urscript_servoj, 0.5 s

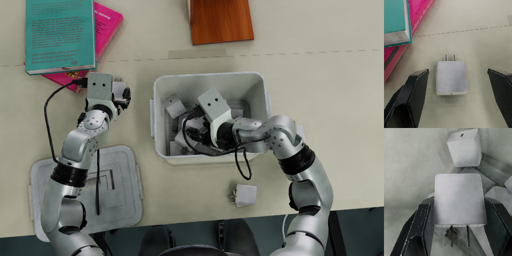R joints -59 -37 19 1 98 74 -32, 318 -14 95, 39 56 -73, 57 -77 -29, 41. L joints -55 42 -25 12 -64 49 19, 428 175 66, 79 -14 -60, -16 -99 2, 60. Camera 78 7 918, 28 -1 -96, -5 -100 0
servoj([-1.0343, -0.6516, 0.3385, 0.0138, 1.7188, 1.2961, -0.5533]) # right
rq_move(128) # right
servoj([-0.9588, 0.7415, -0.4362, 0.2030, -1.1147, 0.8587, 0.3371]) # left
rq_move(69) # left

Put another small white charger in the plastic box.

servoj([-1.0554, -0.5952, 0.3582, 0.0197, 1.7340, 1.2696, -0.6041]) # right
rq_move(171) # right
servoj([-0.9443, 0.7250, -0.4572, 0.2387, -1.0827, 0.8308, 0.3310]) # left
rq_move(66) # left
